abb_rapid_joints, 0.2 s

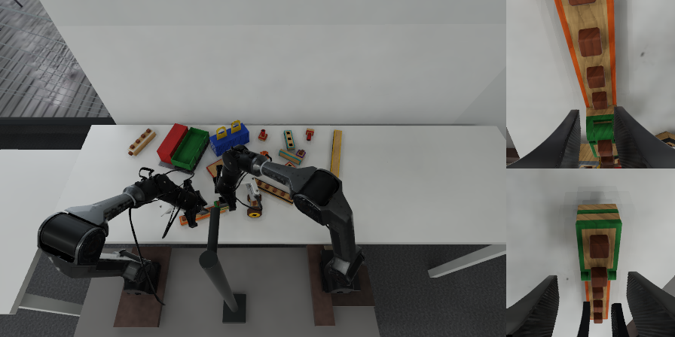R joints 51 115 -86 15 58 113, 231 67 81, -8 28 -96, -95 -33 -2, 51. L joints -20 79 -34 -41 38 -96, 204 126 61, 12 -45 -88, 97 24 1, 24. Camera -175 -37 889, 54 0 -84, 0 -100 0
T_ROB_R: MoveAbsJ [50.9,115.3,-86.3,15.1,57.8,113.5], vmax, fine, tool0;
T_ROB_R: g_MoveTo 51.4;
T_ROB_L: MoveAbsJ [-20.4,79.5,-33.6,-40.9,37.9,-96.5], vmax, fine, tool0;
T_ROB_L: g_MoveTo 23.7;

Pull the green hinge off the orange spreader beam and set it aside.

T_ROB_R: MoveAbsJ [50.7,115.5,-86.6,15.2,58.7,113.3], vmax, fine, tool0;
T_ROB_L: MoveAbsJ [-21.6,78.8,-31.7,-45.1,33.4,-98.4], vmax, fine, tool0;
T_ROB_L: g_MoveTo 23.2;
